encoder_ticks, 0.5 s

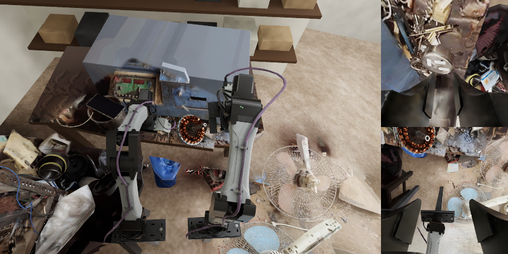R joints -11 86 111 -87 -6 -11, 278 -193 315, 47 2 -88, 2 -100 -1, 87. L joints -4 121 94 -51 -2 97, 457 157 58, 21 2 -98, -96 20 -20, 30. Camera -112 -42 984, 51 -3 -86, -5 -100 1
1922,3028,3312,1054,1977,1925,87,2001,3422,3114,1469,2028,3155,30

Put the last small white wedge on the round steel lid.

1922,3028,3312,1054,1977,1925,87,2018,3355,3144,1393,2029,3171,29
